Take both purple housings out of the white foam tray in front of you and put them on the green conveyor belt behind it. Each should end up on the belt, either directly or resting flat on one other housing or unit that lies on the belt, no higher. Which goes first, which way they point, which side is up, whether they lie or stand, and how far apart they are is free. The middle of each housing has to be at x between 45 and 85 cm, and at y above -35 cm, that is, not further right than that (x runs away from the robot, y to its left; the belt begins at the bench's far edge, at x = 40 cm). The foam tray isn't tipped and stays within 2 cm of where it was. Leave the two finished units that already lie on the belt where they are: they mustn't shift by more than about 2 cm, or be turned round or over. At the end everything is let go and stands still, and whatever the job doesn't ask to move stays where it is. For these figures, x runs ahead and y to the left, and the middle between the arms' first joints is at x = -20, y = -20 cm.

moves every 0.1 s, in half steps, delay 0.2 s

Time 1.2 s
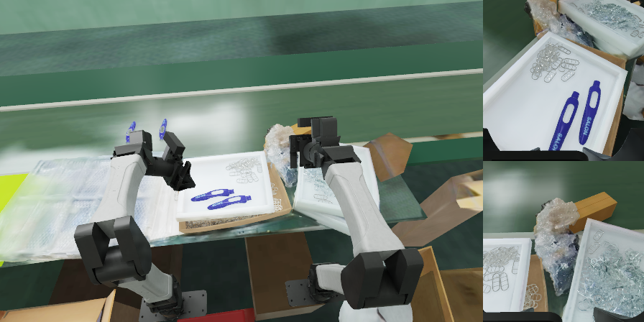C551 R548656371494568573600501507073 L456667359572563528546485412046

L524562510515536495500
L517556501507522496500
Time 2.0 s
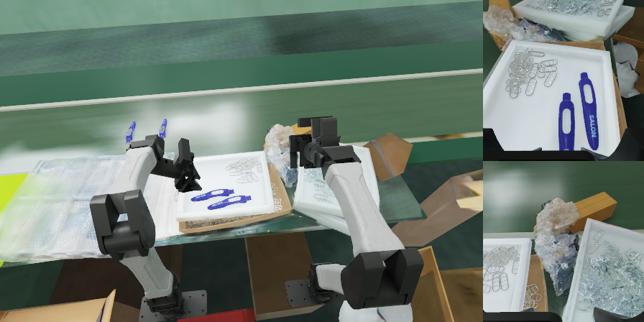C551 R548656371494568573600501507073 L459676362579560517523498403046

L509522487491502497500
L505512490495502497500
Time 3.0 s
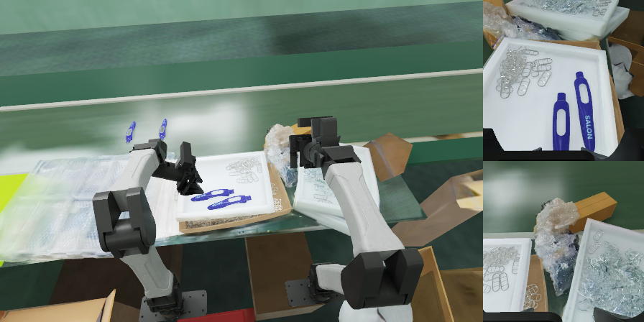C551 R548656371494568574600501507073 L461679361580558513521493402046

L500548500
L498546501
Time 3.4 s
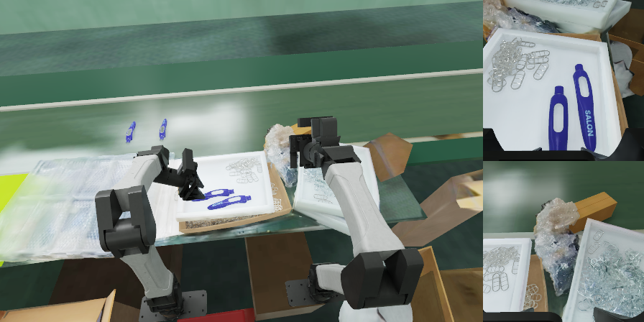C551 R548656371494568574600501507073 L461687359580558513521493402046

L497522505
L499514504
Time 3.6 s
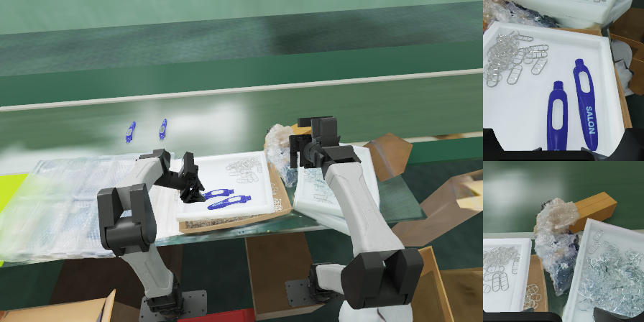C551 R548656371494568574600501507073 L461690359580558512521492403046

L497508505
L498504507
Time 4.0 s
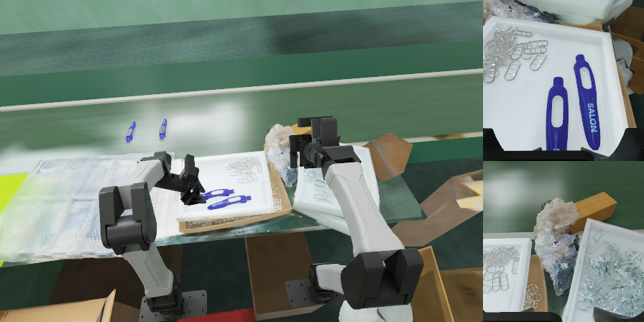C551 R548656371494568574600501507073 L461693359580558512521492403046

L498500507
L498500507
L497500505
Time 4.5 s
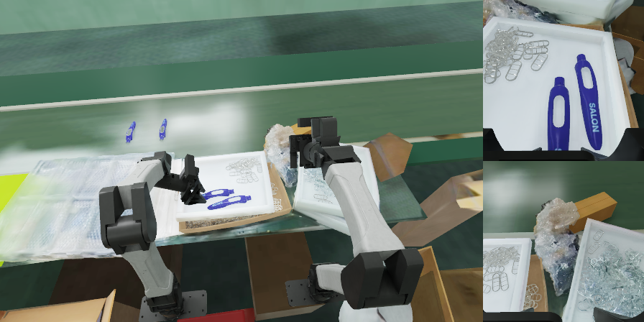C551 R548656371494568574600501507073 L461693359580558513521493402046

L499500502499500502460
L498500501498500501460
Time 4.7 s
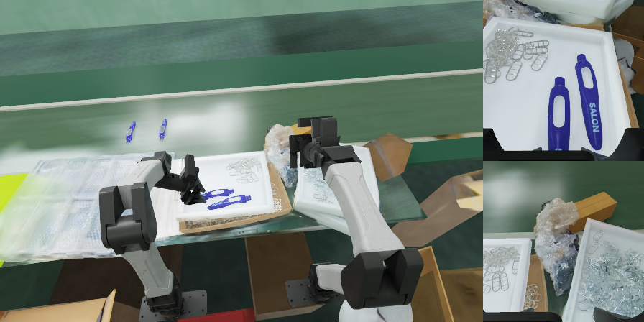C551 R548656371494568574600501507073 L461693359580558513521493402046

L499500502498500501467
L499498502501500502478
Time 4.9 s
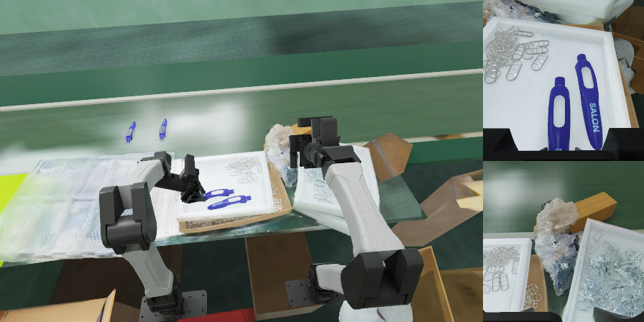C551 R548656371494568574600501507073 L461693359580558513521493402027

L499498502501500502479
L499498502501500502479
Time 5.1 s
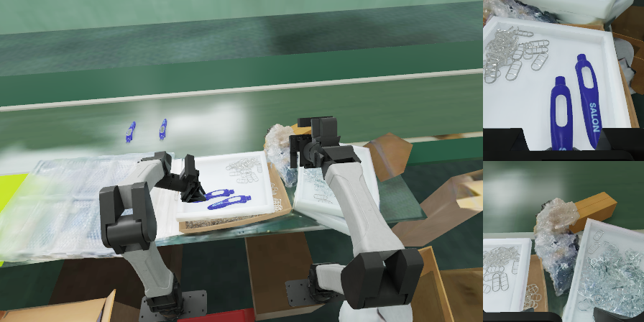C551 R548656371494568574600501507073 L461693359580558513521492402022

L499476502
L499452502
L491428534504484501490
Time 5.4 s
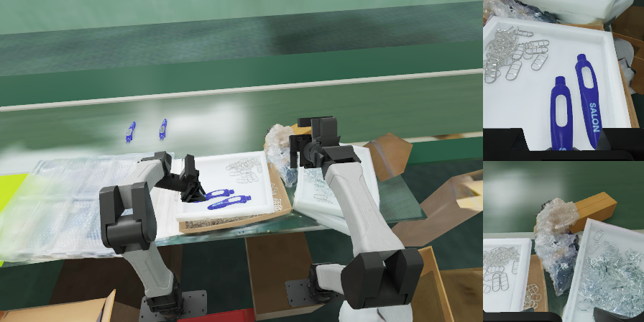C551 R548656371494568574600501507073 L461693359580558512521492403022

L484412565509470502490
R487504498500488500500 L476428599509448502490
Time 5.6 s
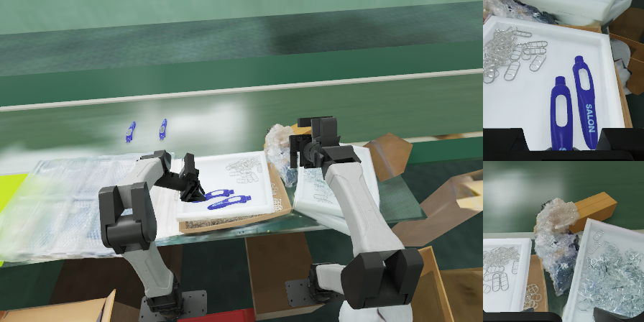C551 R548656371494568574600501507073 L461690360580559512522490403022

R473506494502478501500 L469446618507432502490
R446512487502452501500 L465466617495422497490
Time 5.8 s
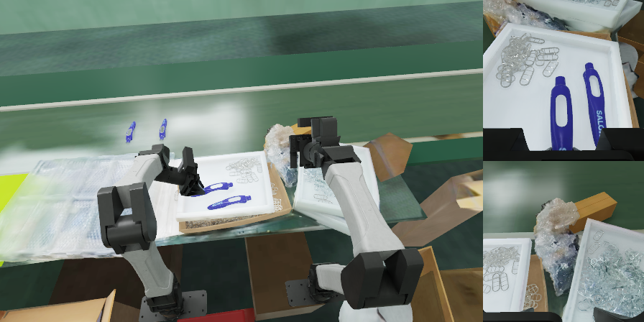C551 R548656371494567574600501507073 L460686366579559519528494404022

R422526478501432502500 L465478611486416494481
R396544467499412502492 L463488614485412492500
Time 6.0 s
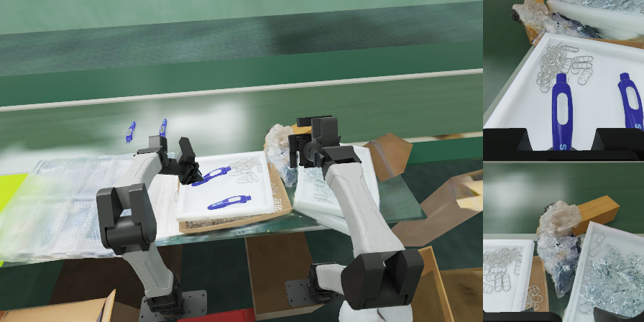C551 R547654371490565575599501512073 L457683378573557536543502410009

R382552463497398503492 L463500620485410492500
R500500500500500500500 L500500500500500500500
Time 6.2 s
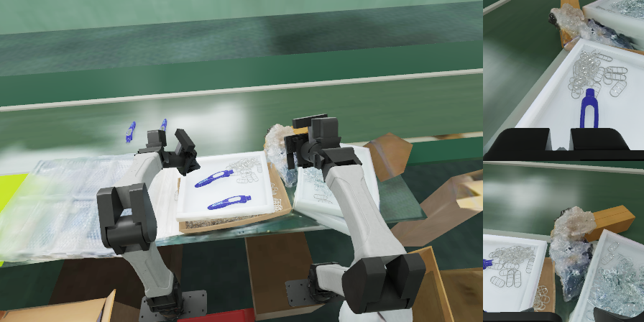C551 R540655370474563573595501533067 L454681391563556554563504423000

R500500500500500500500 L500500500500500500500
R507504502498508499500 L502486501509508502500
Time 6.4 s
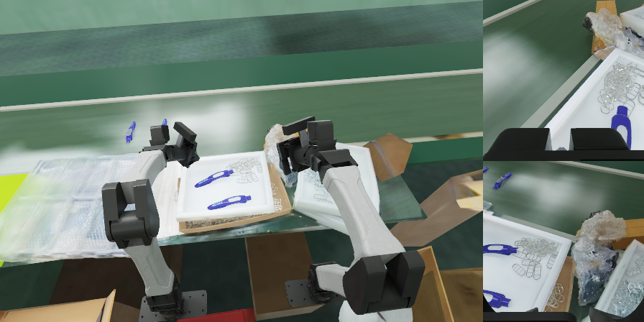C551 R534655369463563569589501546063 L453682396556557560572501431000

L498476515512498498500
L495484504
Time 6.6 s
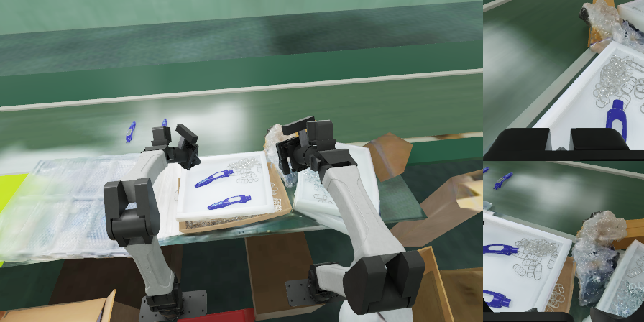C551 R535655369465563569590502544065 L453684395558559557570501428000

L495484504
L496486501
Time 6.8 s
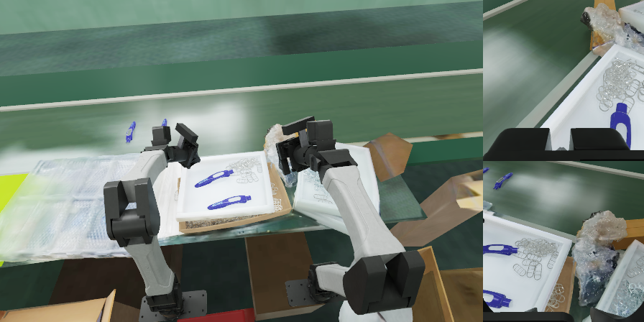C551 R535655369465563569590502544065 L453683396557557558570503429000

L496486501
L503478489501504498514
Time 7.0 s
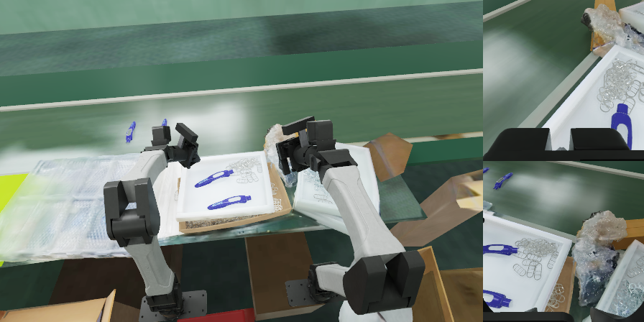C551 R535655369465563569590502544065 L453683396557557559570503429000

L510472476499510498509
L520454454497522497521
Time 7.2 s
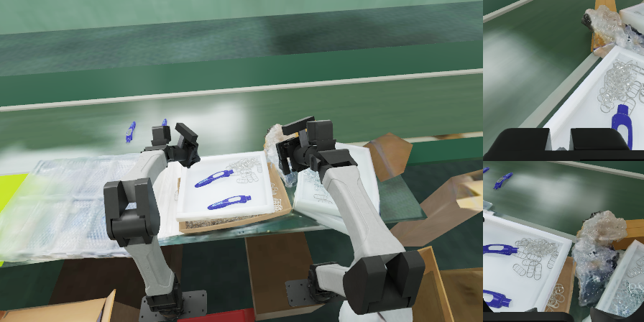C551 R535655369465563569590501544065 L453683396557557559570502429001

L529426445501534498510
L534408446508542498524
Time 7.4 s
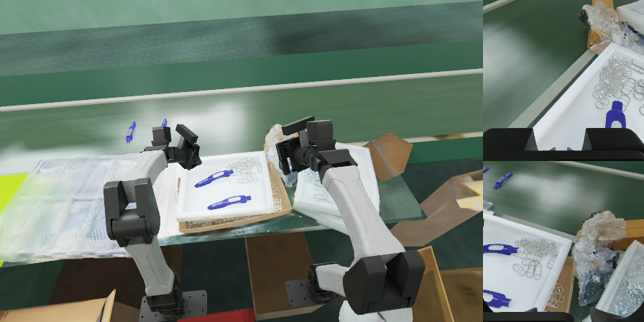C551 R535655369465563569590501544065 L454684393559560554569497428014

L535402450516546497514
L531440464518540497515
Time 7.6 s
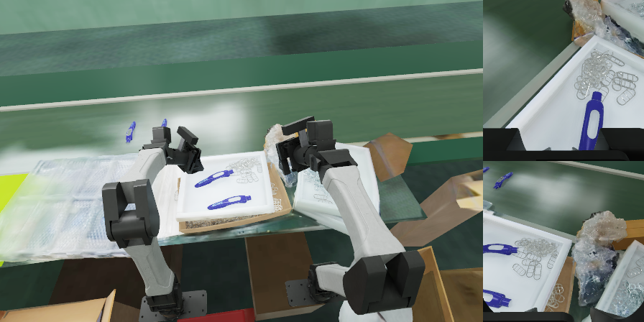C551 R535655369465563569590501544065 L457681385565563543562489422031

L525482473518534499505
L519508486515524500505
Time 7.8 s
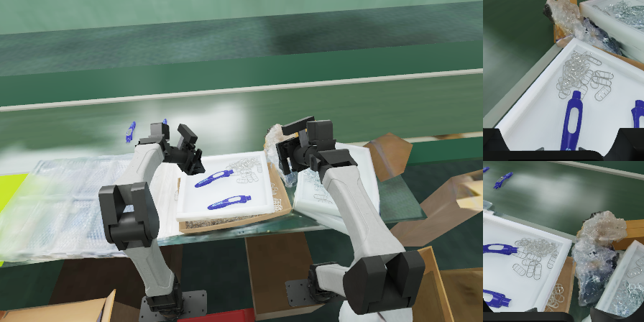C551 R535655369465563569590501544065 L458677381569562538556488418041

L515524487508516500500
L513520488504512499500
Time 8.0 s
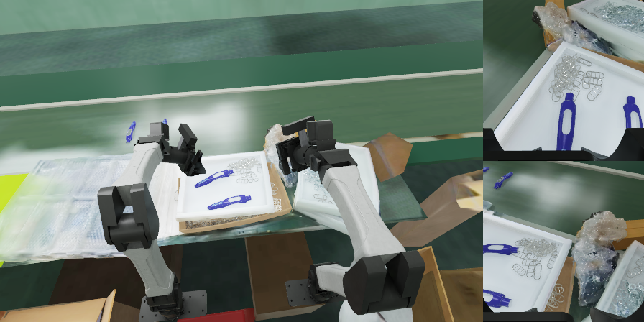C551 R535655369465563569590501544065 L459676380572560535549492413047

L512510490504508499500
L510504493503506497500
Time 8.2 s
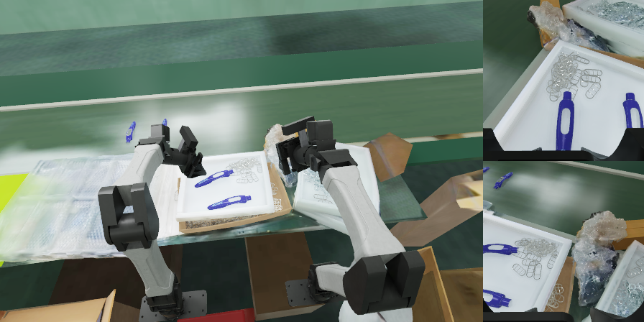C551 R535655369465563569590501544065 L460678380572560534548493412047

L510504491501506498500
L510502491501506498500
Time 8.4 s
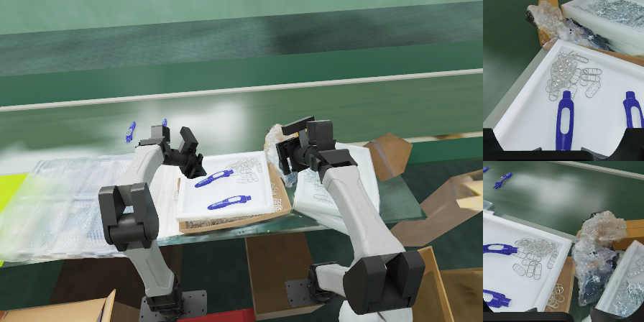C551 R535655369465563569590501544065 L460678380572560534547494412047

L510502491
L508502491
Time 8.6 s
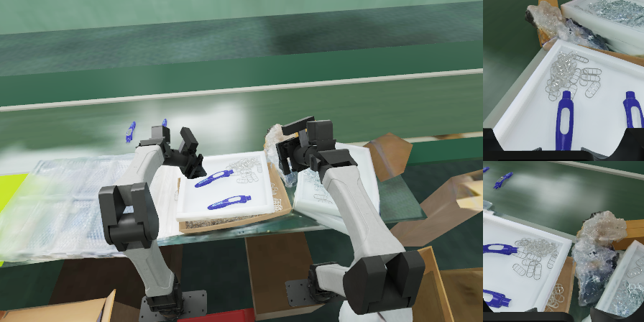C551 R535655369465563569590501544065 L460679379573560534547494412047

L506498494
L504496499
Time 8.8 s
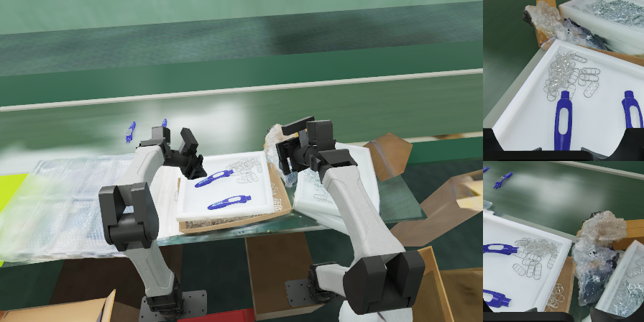C551 R535655369465563569590501544065 L460679379573559533546493411047

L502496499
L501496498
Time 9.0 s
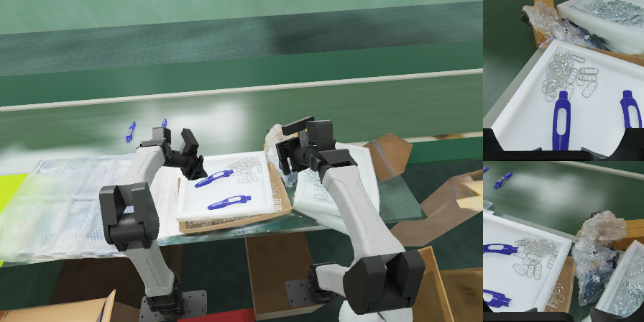C551 R535655369465563569590501544065 L461679379574559533545493411047

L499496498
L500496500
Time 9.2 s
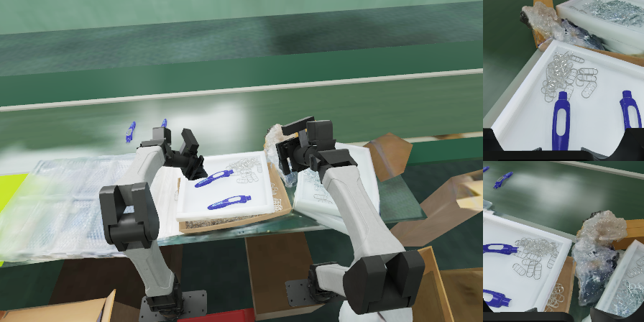C551 R535656369465563569590501544065 L461679379574559533545493411047

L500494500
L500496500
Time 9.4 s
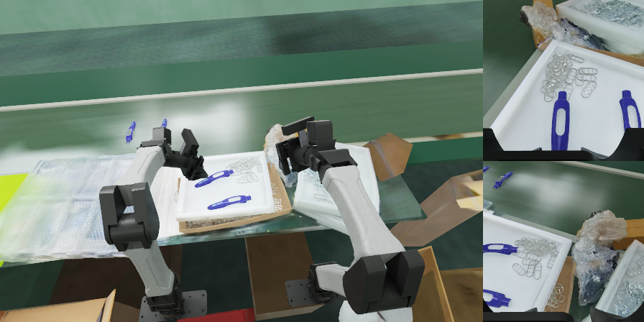C551 R535656369465563569590501544065 L461679378574559532545493411047

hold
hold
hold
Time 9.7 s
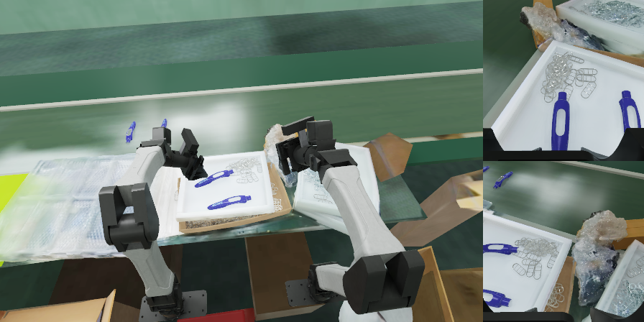C551 R535656369465563569590501544065 L461679378574559533545494411047

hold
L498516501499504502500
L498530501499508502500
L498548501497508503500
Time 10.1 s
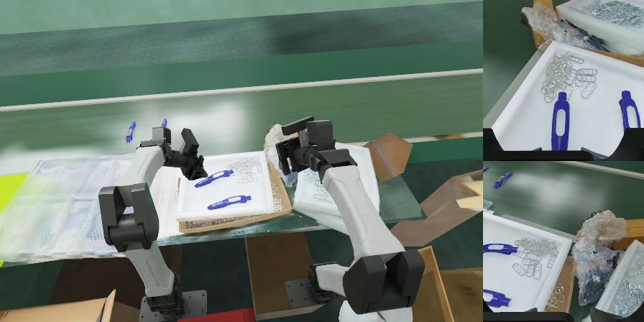C551 R535656369465563569590501545065 L461679378574559533544494411047

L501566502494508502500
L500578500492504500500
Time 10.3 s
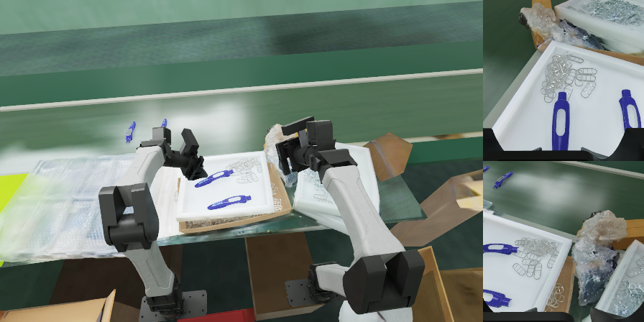C551 R535656369465563569590501545065 L461679378574559533543496410047

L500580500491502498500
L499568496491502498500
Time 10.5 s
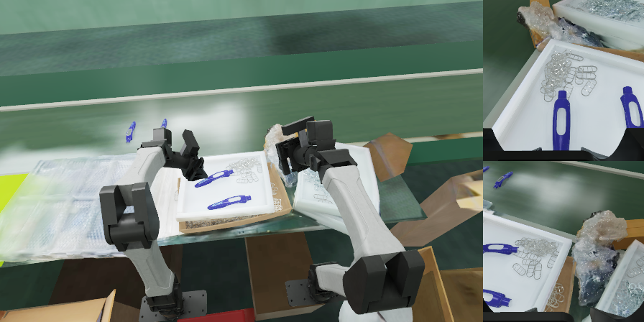C551 R535656369465563569590501545065 L461681379574559532542497409047

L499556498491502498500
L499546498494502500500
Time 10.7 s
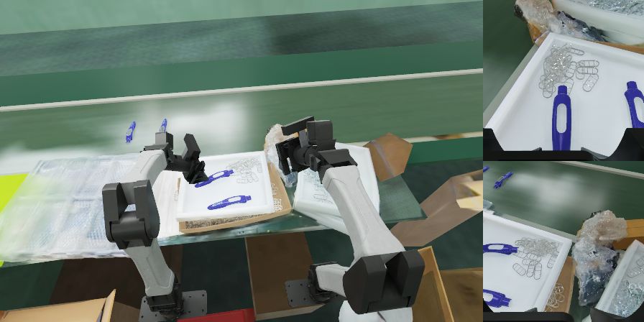C551 R535656369465563569590501545065 L461686379574559531541496409047

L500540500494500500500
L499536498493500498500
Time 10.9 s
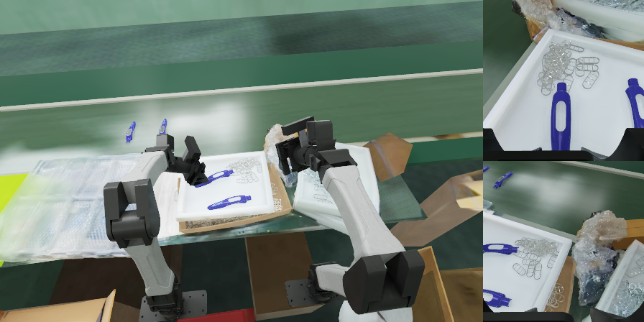C551 R535656369465563569590501545065 L461688378574559531541496409047

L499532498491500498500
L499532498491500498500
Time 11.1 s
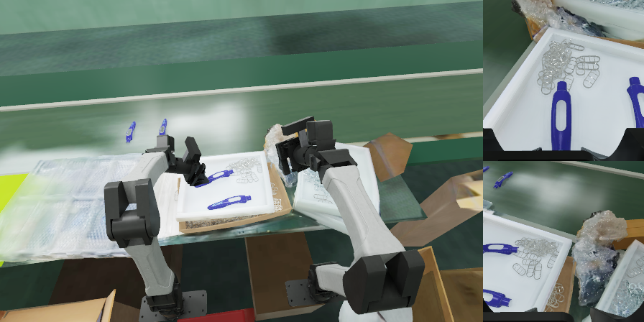C551 R535656369465563569590501545065 L461689379574559531541497409047

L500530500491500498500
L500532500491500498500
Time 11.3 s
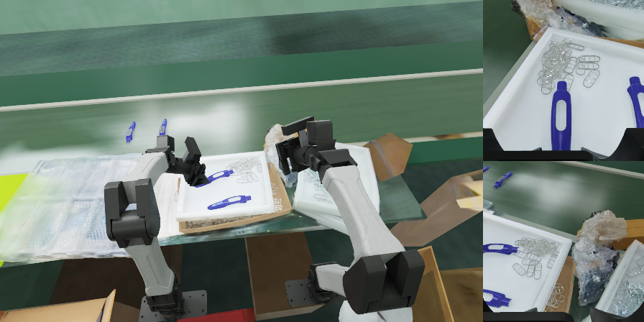C551 R535656369465563569590501545065 L461689378574559531541497409047

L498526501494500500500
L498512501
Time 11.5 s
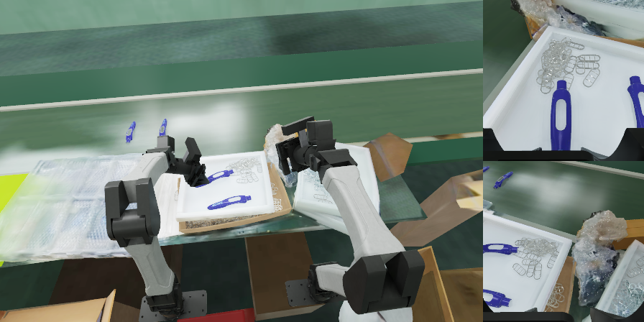C551 R535656369465563569590501545065 L461691378575560529541494409047

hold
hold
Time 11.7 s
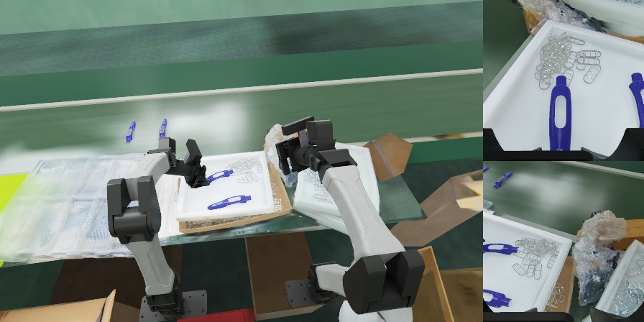C551 R535656369465563569590501545065 L461693378575560529541493409047

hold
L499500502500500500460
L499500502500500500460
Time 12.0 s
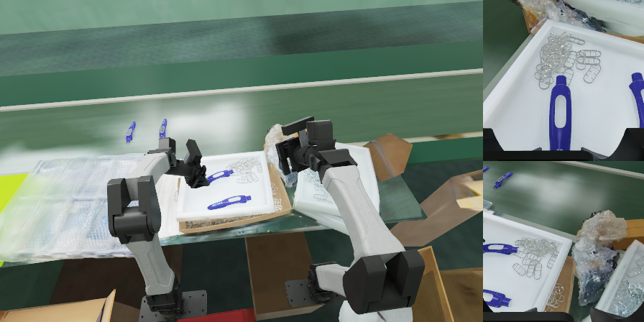C551 R535656369465563569590501545065 L461693378575560529541493409047

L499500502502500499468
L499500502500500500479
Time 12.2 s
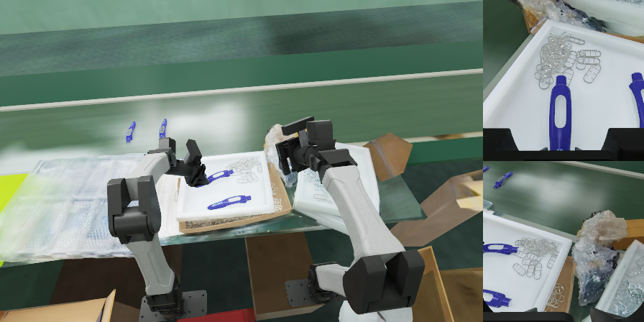C551 R535656369465563569590501545065 L461693378575560529541493409021

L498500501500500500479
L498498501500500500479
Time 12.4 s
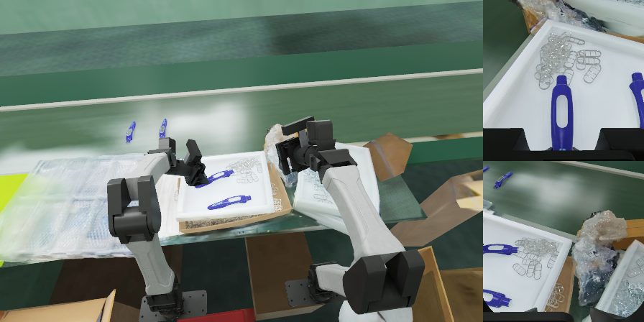C551 R535656369465563569590501545065 L461693378575560529541493409021

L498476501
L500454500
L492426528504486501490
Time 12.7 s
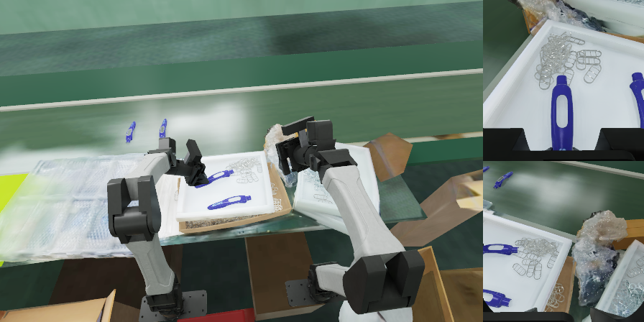C551 R535656369465563569590501545065 L461693378575560528540493409021

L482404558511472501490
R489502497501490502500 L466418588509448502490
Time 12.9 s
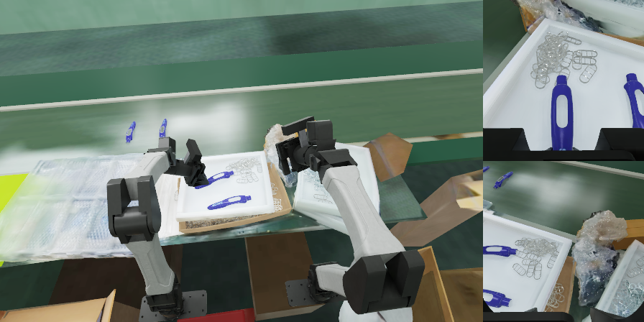C551 R535656369465563569590501545065 L461691377575561527541490409021

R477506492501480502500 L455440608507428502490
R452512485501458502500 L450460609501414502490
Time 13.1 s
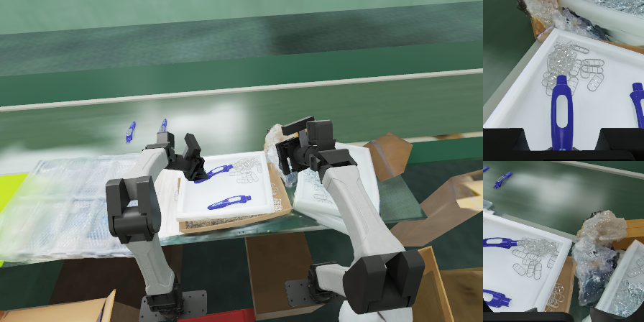C551 R535656369464563569589501545065 L461686383573559533546493411021

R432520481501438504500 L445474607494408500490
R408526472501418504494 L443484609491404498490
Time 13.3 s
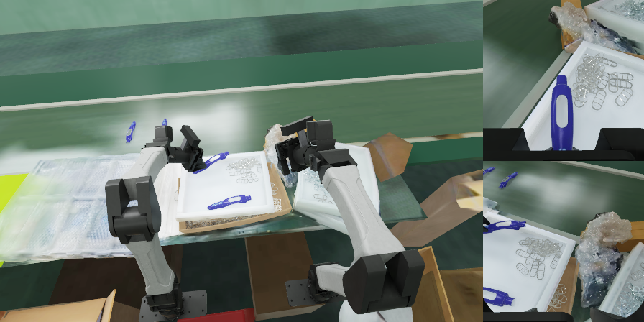C551 R533656368461563567587502549065 L457683393566557548559500419021

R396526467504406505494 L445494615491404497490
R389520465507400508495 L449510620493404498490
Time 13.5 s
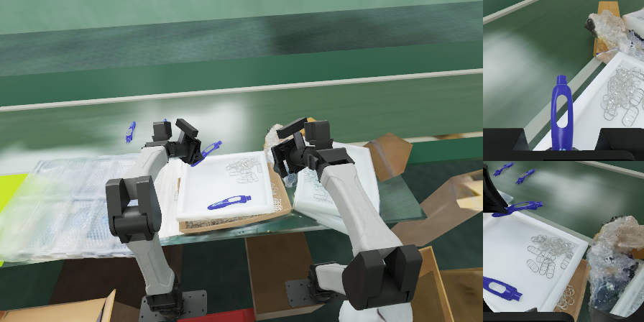C551 R528658367451563560579504561063 L453681402554557562575501434021

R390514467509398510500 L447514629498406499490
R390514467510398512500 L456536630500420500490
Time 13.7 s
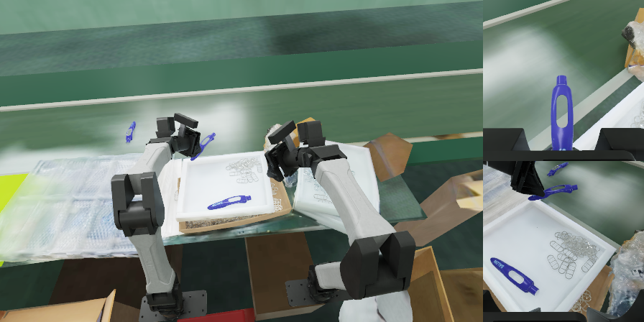C551 R518662364435564541558507581057 L449682414536559573590500456021

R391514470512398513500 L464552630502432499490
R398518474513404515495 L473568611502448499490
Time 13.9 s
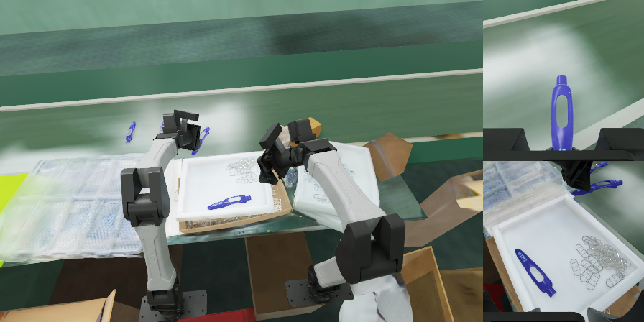C551 R512663361427563526541510591057 L447685422524560577595500470021

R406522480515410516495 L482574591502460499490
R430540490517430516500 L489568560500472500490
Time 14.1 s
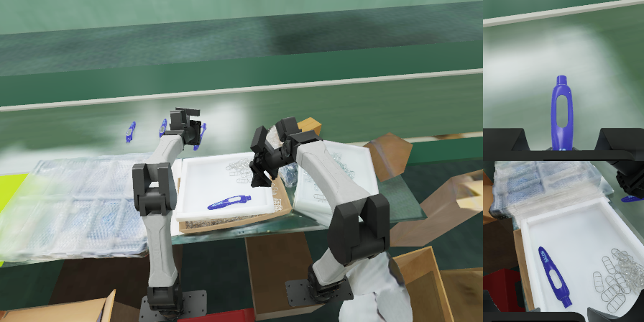C551 R504665358422562504516514598055 L445691433513559580599500484021

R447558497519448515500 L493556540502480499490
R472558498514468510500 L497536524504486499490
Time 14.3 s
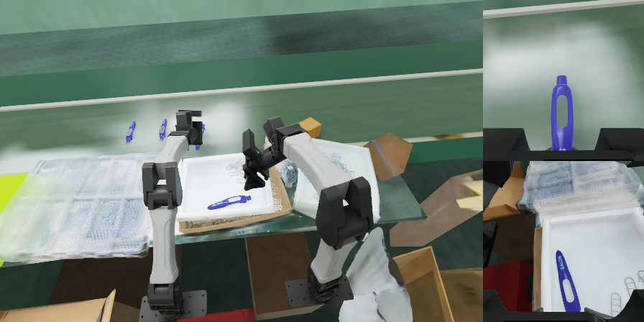C551 R497668356421560486494515599050 L444699440506560580600500492021

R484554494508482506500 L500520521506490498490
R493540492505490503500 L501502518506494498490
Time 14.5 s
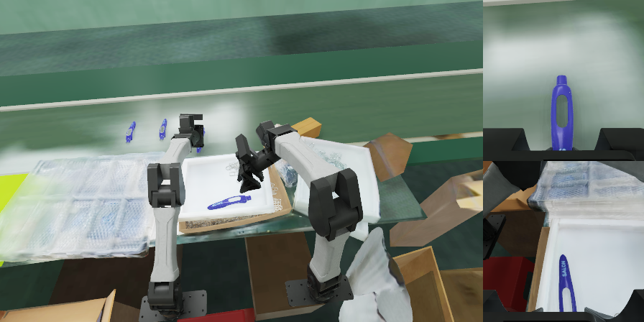C551 R493672356421558479482511598050 L443706441503562579600500496021

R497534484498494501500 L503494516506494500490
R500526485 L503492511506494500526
